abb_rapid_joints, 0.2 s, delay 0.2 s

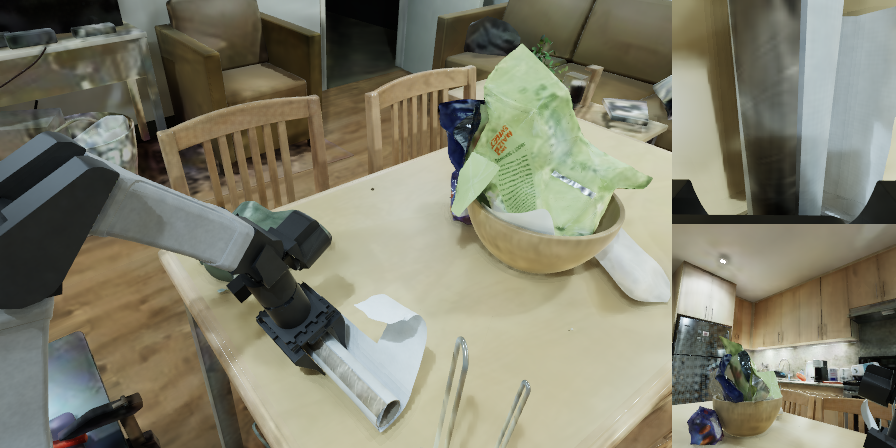R joints 9 108 64 -26 6 -83, 404 3 25, 36 -5 -93, 93 3 36, 41. Camera 134 -363 603, 49 64 -59, 79 -61 0
MoveAbsJ [9.2,108.4,64.4,-25.6,6.2,-82.9], vmax, fine, tool0;
g_MoveTo 40.5;

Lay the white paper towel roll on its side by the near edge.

MoveAbsJ [8.2,107.7,65.9,-23.7,3.4,-82.9], vmax, fine, tool0;
g_MoveTo 29.9;
